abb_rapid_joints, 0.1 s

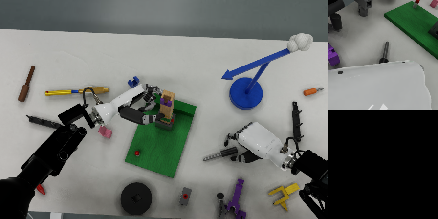R joints 44 -42 11 76 -95 -12 24, 375 -162 13, -28 71 -65, 85 49 18, 33, tips -42 127 185, -42 178 195, -48 131 147, -67 136 137, -87 143 129. L joints -48 14 -19 -41 45 -16 -38, 449 22 139, -27 -95 13, 96 -27 0, 26, tips 17 111 196, 17 171 199, 28 130 154, 49 134 148, 71 139 144. Camera 195 9 956, 30 2 -96, 6 -100 0
T_ROB_R: MoveAbsJ [43.9,-41.7,11.3,75.5,-94.8,-12.0,23.7], vmax, fine, tool0;
T_ROB_R: g_MoveTo 32.6;
T_ROB_R: Set_thumb [-42.2,126.9,184.6];
T_ROB_R: Set_index [-42.0,178.1,195.4];
T_ROB_R: Set_middle [-47.6,131.2,147.2];
T_ROB_R: Set_ring [-67.4,135.6,137.1];
T_ROB_R: Set_little [-87.3,143.1,129.5];
T_ROB_L: MoveAbsJ [-48.4,14.2,-19.3,-40.7,45.4,-16.5,-37.7], vmax, fine, tool0;
T_ROB_L: g_MoveTo 25.7;
T_ROB_L: Set_thumb [17.3,110.5,195.8];
T_ROB_L: Set_index [16.5,171.4,199.4];
T_ROB_L: Set_middle [27.6,129.6,153.9];
T_ROB_L: Set_ring [49.1,133.6,148.4];
T_ROB_L: Set_little [70.7,138.8,144.4];

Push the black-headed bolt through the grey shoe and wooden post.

T_ROB_R: MoveAbsJ [44.0,-41.8,11.1,76.1,-95.2,-11.9,23.0], vmax, fine, tool0;
T_ROB_R: g_MoveTo 0.0;
T_ROB_R: Set_thumb [-41.7,132.3,182.5];
T_ROB_R: Set_index [-42.7,172.4,195.1];
T_ROB_L: g_MoveTo 0.0;
T_ROB_L: Set_index [16.5,171.1,199.4];
